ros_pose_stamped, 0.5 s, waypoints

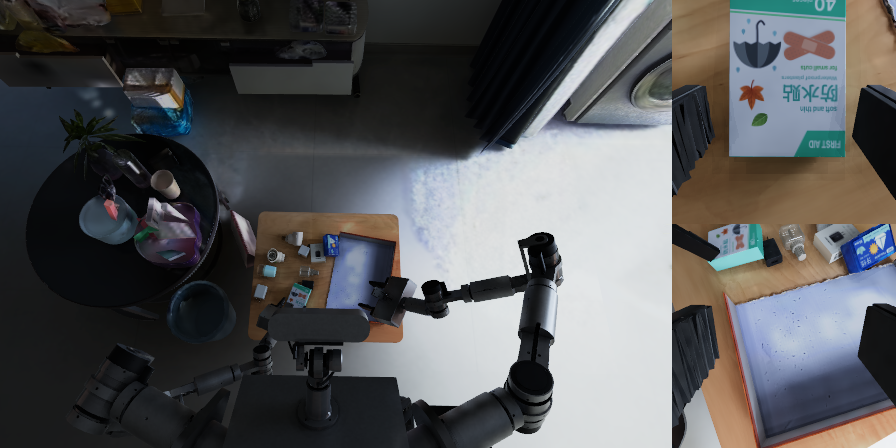R 309 -143 207, 27 58 -77, 90 -44 -1, 72. L 292 119 56, 58 -21 -79, -35 -94 0, 72. Camera 63 -20 1529, 35 -1 -94, 2 -100 1
right_pose: {position: {x: 0.3090, y: -0.1431, z: 0.2068}, orientation: {x: -0.798, y: -0.498, z: -0.286, w: 0.182}}
right_gripper: {position: 0.0720}
left_pose: {position: {x: 0.2920, y: 0.1189, z: 0.0561}, orientation: {x: 0.930, y: -0.168, z: 0.321, w: 0.057}}
left_gripper: {position: 0.0718}

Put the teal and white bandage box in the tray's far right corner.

right_pose: {position: {x: 0.3092, y: -0.1432, z: 0.2067}, orientation: {x: -0.798, y: -0.498, z: -0.286, w: 0.182}}
left_pose: {position: {x: 0.2902, y: 0.1175, z: 0.0277}, orientation: {x: 0.930, y: -0.168, z: 0.321, w: 0.060}}
